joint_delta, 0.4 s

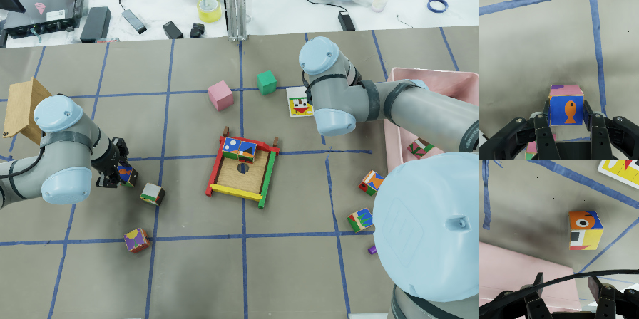R joints 94 -57 97 -144 -126 -112, 681 -344 93, 23 -57 -79, 93 37 0, 65. L joints -79 -104 -123 -42 90 -69, 487 329 42, 0 0 -100, 99 -17 0, 45. Camera 177 -20 801, 41 3 -91, -2 -100 -4

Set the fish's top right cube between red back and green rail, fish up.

R500500500500500500501 L499527512461500499459
